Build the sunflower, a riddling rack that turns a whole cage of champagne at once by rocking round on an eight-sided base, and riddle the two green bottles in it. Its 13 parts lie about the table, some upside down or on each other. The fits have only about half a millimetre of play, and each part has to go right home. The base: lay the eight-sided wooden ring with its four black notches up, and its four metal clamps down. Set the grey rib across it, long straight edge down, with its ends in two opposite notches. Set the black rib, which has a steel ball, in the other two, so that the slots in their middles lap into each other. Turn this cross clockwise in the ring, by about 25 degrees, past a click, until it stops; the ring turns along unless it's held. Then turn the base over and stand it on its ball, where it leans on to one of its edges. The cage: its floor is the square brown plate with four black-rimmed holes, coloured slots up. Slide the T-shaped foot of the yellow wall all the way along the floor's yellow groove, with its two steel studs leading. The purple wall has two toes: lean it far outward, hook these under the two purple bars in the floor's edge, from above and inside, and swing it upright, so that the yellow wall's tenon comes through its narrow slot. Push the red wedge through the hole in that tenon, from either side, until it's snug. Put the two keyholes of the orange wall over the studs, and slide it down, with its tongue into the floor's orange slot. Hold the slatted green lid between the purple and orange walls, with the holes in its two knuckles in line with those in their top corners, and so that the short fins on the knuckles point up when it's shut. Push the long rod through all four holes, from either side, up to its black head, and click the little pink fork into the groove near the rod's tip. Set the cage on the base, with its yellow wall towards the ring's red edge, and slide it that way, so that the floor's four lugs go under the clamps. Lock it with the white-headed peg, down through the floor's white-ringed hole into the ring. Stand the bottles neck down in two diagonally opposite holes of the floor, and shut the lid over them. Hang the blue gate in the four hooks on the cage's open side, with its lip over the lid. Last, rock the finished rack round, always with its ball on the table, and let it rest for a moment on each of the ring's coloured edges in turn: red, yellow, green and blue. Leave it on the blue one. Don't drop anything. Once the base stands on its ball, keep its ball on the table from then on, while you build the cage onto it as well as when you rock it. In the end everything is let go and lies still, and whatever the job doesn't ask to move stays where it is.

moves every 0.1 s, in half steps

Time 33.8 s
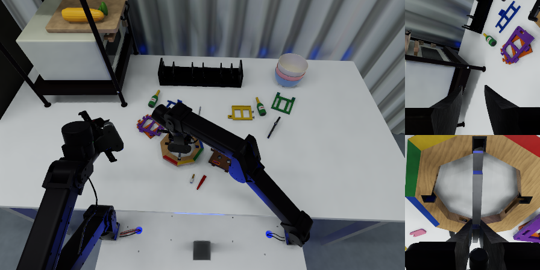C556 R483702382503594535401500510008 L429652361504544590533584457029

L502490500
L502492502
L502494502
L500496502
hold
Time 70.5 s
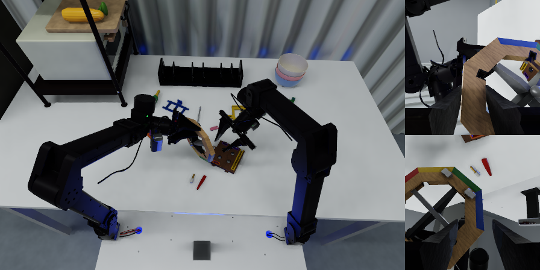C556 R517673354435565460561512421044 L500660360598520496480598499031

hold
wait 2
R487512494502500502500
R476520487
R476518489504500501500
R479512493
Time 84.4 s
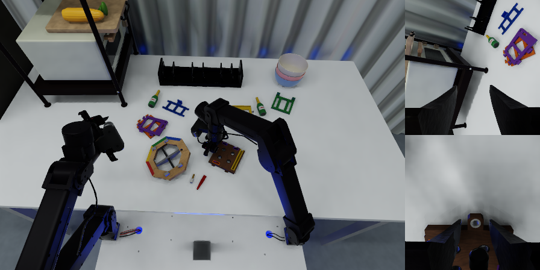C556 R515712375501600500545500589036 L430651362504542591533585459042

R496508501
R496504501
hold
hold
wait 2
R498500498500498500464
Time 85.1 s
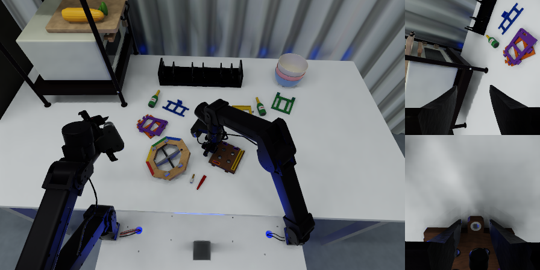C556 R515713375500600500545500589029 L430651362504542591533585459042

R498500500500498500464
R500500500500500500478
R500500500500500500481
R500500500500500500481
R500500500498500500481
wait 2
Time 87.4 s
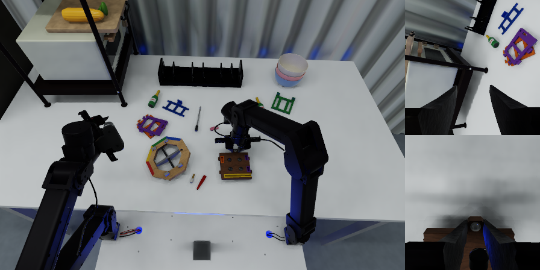C556 R537707368499600498600501500020 L430651362504542591533585459042

R544498484502566498490
R546498481502568498490
R544498482504568497490
R544498482504568499490
R540500482504562497490
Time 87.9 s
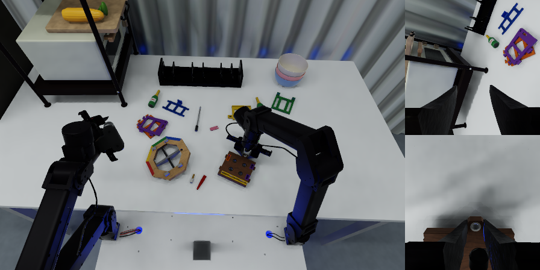C556 R546708363499600498587500451020 L430651362504542591533585459042

R536500483504554497490
R521498491504534497490
R512494498504516497490
R507494503504504497490
R506494501
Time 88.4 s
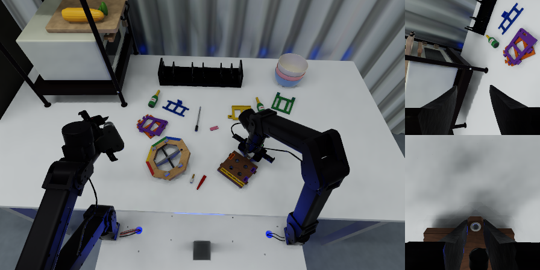C556 R549709361499600499577500436020 L430651362504542591533585459042

R506494501
R506494501
R506496501
R506498499
R504500499
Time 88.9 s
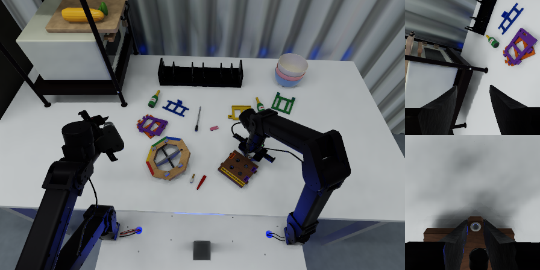C556 R550708362499600500577501436020 L430651362504542591533585459042

hold
hold
hold
R502508500
R502514500500502498490
R500516502
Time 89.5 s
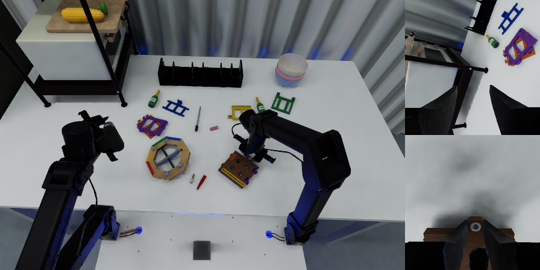C556 R550709361500600500576500435020 L430651362504542591533585459042

R499518504
R498514502
R498514502
R498516502
R498514502
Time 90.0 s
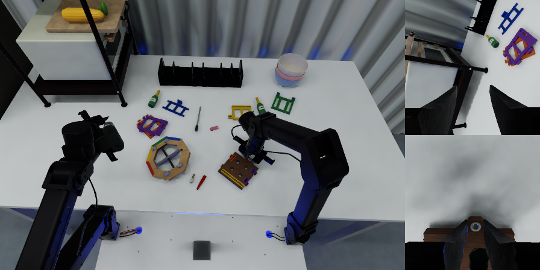C556 R550712361501600500576500435020 L430651362504542591533585459042

R498508502
R496502503
R498502502
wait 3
R498502500502500498516
R498500500500500498516
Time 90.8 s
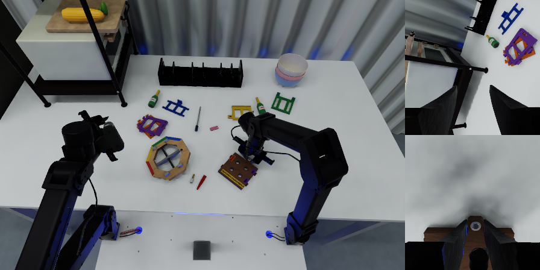C556 R550713362501600500576499435027 L430651362504542591533585459042

R500500500500500500514
hold
hold
hold
hold
R498472500
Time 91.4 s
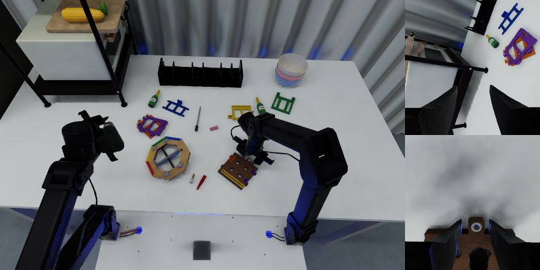C556 R550712362501600500576499435035 L430651362504542591533585459042

R498446500
R493450535514486500488
R491470568524474501488
R490498617544458496493
R487514651557448492500
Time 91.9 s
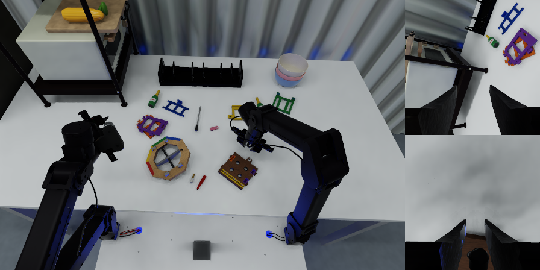C556 R548706375499598517586509450024 L430651362504542591533585459042

R488512671566444485500
R489502679572444480500
R496484672573448471500
R501474662572454466500
R504470625558468470500
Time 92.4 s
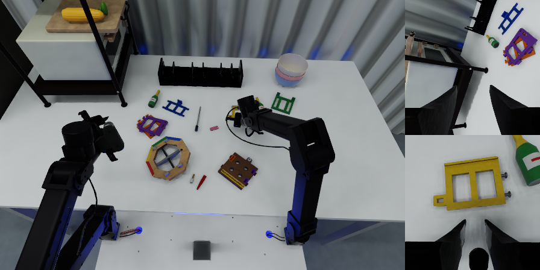C556 R548708410500579562600506492024 L430651362504542591533585459042

R505470592545478475500
R501478550524488486500
R500486526513494494500
R498494512506498499500
R497496508
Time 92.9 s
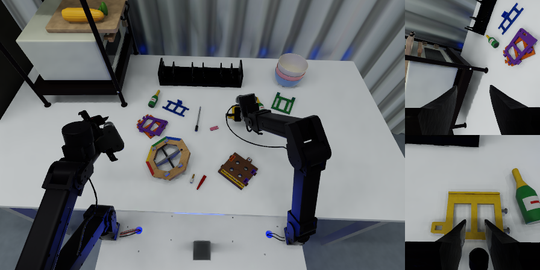C556 R548705418501569572600498500024 L430651362504542591533585459042

R499498508
R499498508
R499498506
R499496504
hold
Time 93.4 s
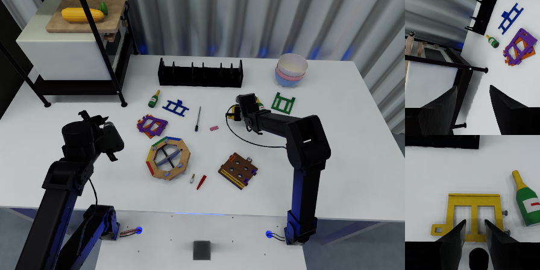C556 R548705419501568573600498500024 L430651362504542591533585459042

hold
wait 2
R500512512
R499522522
R501522520
R501516518
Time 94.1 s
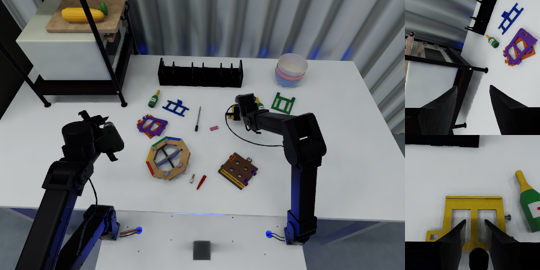C556 R549708423502568573600498500024 L430651362504542591533585459042

R499510518
R498512514
R497512508
R497510508
R497510510
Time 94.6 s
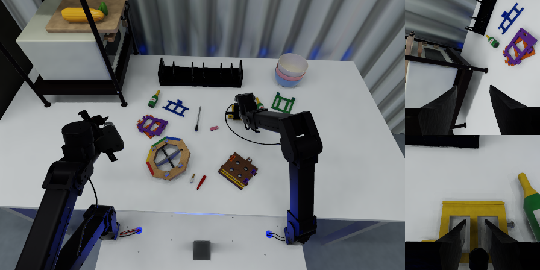C556 R549710426502568573600498499024 L430651362504542591533585459042

R498512512
R497510508
R497506505
R496502501
hold
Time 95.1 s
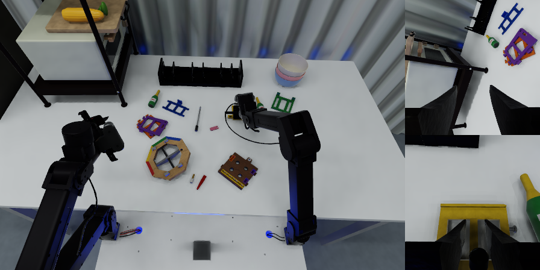C556 R549712427502568573600498499024 L430651362504542591533585459042

hold
hold
hold
hold
R500502500500500500477
R500500500500500500477
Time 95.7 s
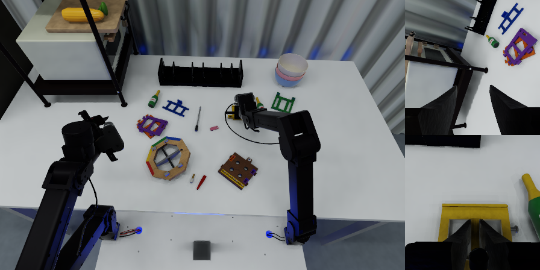C556 R548712427501568573600498500011 L430651362504542591533585459042

R500500500500500500489
R500500500500500500492
R500500500500500500492
R500500500500500500492
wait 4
R497480494498498498492
R493460491497496496492
R471452464490486487492 L522500513488514504468
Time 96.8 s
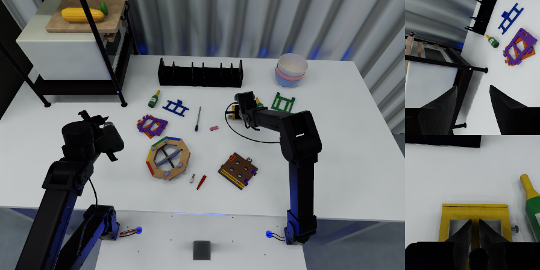C556 R548709426501570571600497502010 L430651362504543590533585458037

R447450443487478480492 L546502526477528509468
R432458405479466467492 L589512542460550516479
R429462381474458459492 L618524548449566521500
R440468363471454454492 L636540545445574524500
R453478355471450450492 L638552535445574524500
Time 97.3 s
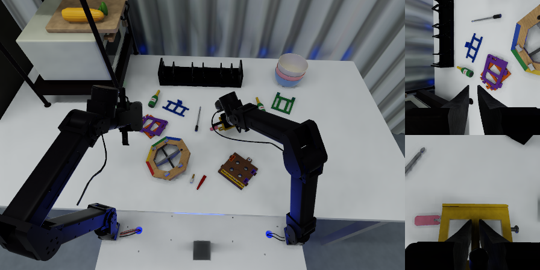C556 R531699402500581559590475535010 L453654374529572563496567426011

R470486349470448446492 L638564519448572519500
R482492345472444443492 L637570509450572517500
R496494341473440441492 L632578491452570515500
R508496341473436439492 L629582482453566513500
R525494347475434437492 L622590464453564511500
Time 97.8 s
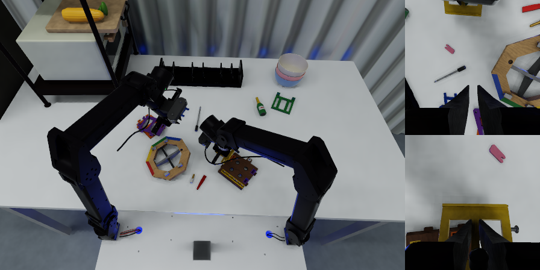C556 R526697367512589543547456577010 L485671377539591514447535423011

R537494349477430435492 L617594457455562510500
R553494361478428432492 L607598442455558508500
R562496370478428432492 L602598433455556508500
R573500389480428432492 L586596423455550508500
R578504398480426432492 L575594419457546508500
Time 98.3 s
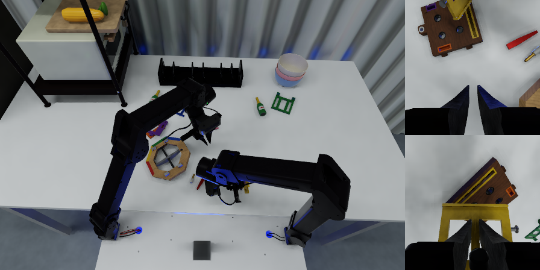C556 R537697336532585541476465591010 L511693367529592472416510446011

R585514415484426432492 L549572430465534507500
R587522427486426429492 L532552441472526504500
R578524451489438439492 L511524464482512503500
R566520468491448449492 L501510478488506502500
R531516494496468468492 L494504485490502501500
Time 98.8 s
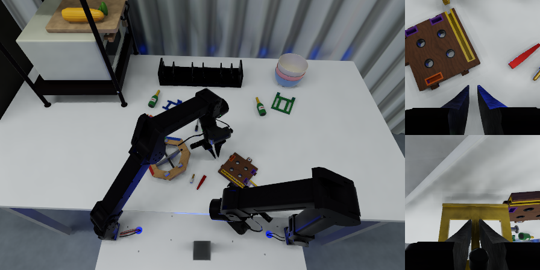C556 R552704323545573552427496568010 L517702360522588459410503457011

R501518510500484484492 L494504487490502501500
R494510513501494494492 L494504487490500501500
R503500508 L494504487490500503500
R507492503 L495506491492500503500
R506492501 L497502494
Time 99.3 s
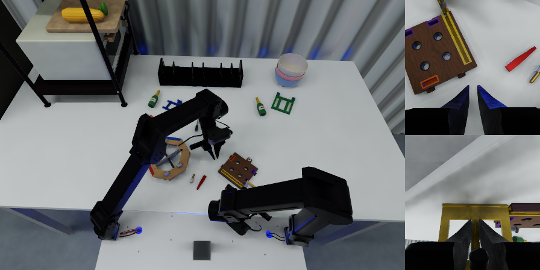C556 R551707324545572553424499565010 L516702358521587455409501458011

R508492501
R508492501
R508494501
R508496501
R504496499
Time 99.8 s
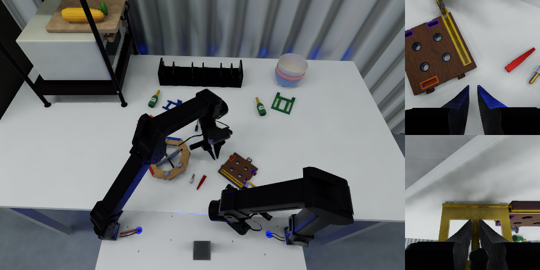C556 R551706325545571554424500564010 L516702358521587455409500458011

R504498499
hold
hold
hold
L505516491
R502502500 L508528487
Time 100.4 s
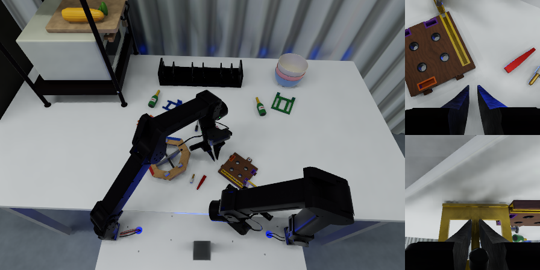C556 R552706324546571554424500564010 L516704357521586454409499458011

R504502499 L512526488
L515518492
L513514492
L511512494502500500500
L509508495
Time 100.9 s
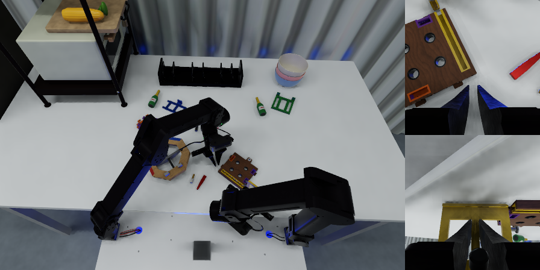C556 R553706324546571554424501564010 L518709355520586454409499458011

L508506497
L505510495
L507512495
L507514493
L507510495
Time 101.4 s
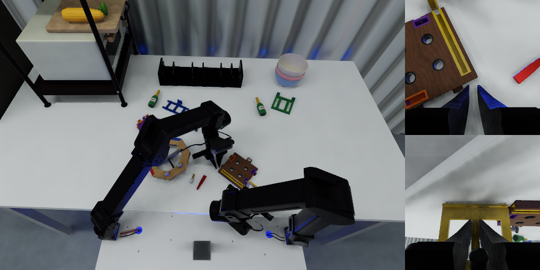C556 R552706324546571554424500564010 L519712353520586454409499459011

L504504497
L504500499
L504498499
L504498501
L504498499
L502496500
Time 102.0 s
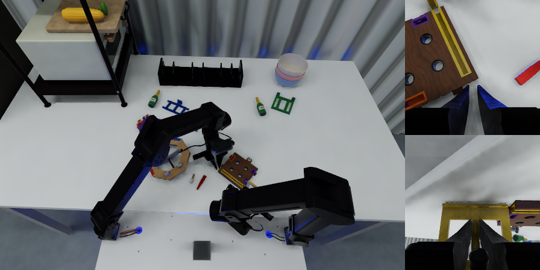C556 R552706324546571554424500564010 L519712353520586454409499458011

hold
hold
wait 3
R496500503
R493498507
R489500510
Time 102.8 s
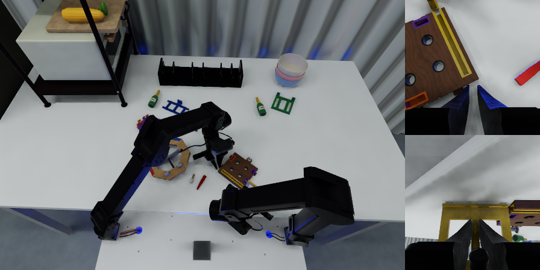C556 R552706325546571554424500564010 L519712353520587454409499458011

R487500510
R489502508
R489504508
R489502508
R487500510
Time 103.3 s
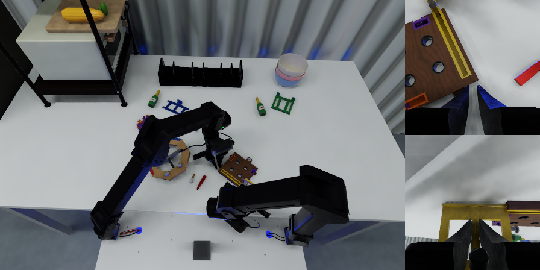C556 R550706327546570554423501564010 L519712353520587454409499458011

R491500505
R492502503
R494502503
R496502501
R496502501
R496502501
R496502501
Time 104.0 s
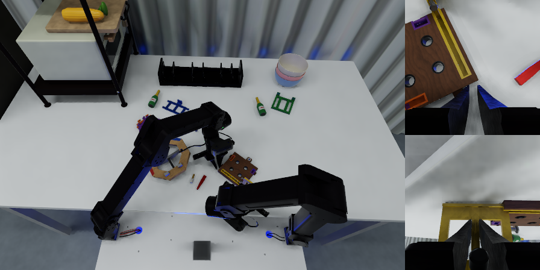C556 R549706327546570554423500564010 L519712353520587454409499458011

hold
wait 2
R491502507503500504492
R482500515505500505492
R475500522505500505492
R473500522
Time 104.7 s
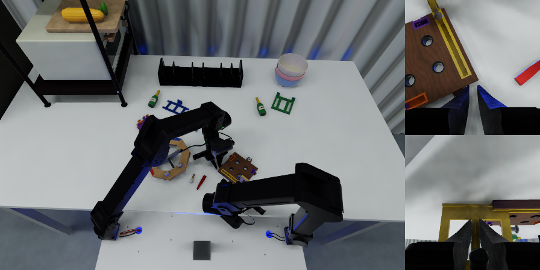C556 R546706330545571555424498565010 L519712353520587454409499458011

R473498524
R471498524
R471498524
R471498524
R471498524500500502492
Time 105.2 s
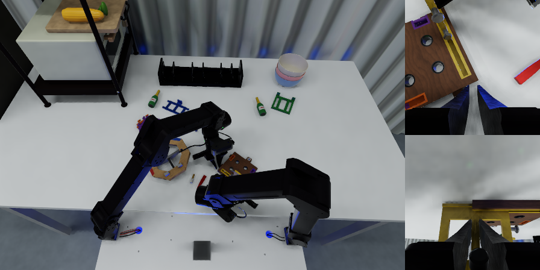C556 R541706335545571554424499565010 L519712353520587455409499458010

R471498524
R471498524
R471498524
R482498517
R484500514502500500492
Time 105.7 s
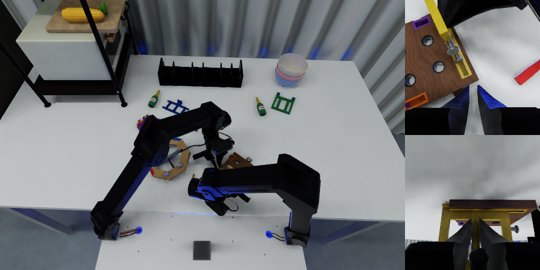C556 R535706339545571554424499565010 L519712353520587454409499458010

R484500514
R484498514
R489498510
R489500510
R490500512
